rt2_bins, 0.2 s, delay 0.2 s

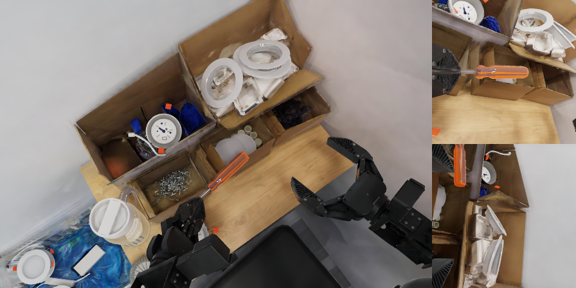R 270 -227 210, 96 14 -24, 15 -99 2, 108. L 325 6 151, 43 -63 -65, -88 -13 -45, 6. Camera 236 30 816, 24 -20 -95, -60 -80 1

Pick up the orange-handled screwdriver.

0 128 128 128 128 128 128 1 137 132 130 127 125 132 255
